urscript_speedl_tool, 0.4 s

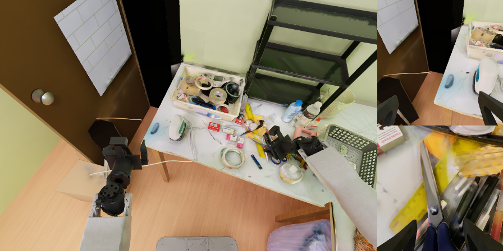R 391 809 383, -36 84 41, 75 0 66, 50. L -200 587 292, -3 33 94, 100 3 2, 89. Base. Camera 835, 1 85 53, 100 -1 0

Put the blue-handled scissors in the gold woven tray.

speedl(in_tool([0.000, 0.001, 0.001, 0.00, 0.00, 0.00]), a=5) # right
rq_move(255) # right
speedl(in_tool([0.000, 0.000, 0.000, 0.00, 0.00, 0.00]), a=5) # left
rq_move(2) # left
set_base([0.000, 0.000, 0.000])
